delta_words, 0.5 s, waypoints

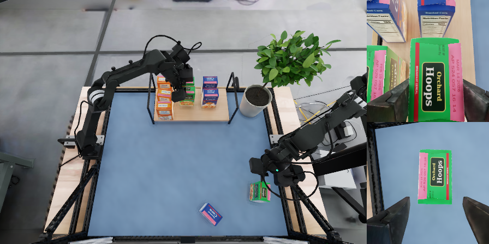R 337 761 94, -7 88 -47, -99 1 17, 52. L 10 747 505, 48 88 -2, 0 -2 -100, 41. Camera 920, 0 91 41, 100 0 0

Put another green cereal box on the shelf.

R left 5 down 30 near 20 tipaway 0 open 15 L down 16 tipaway 0 close 7
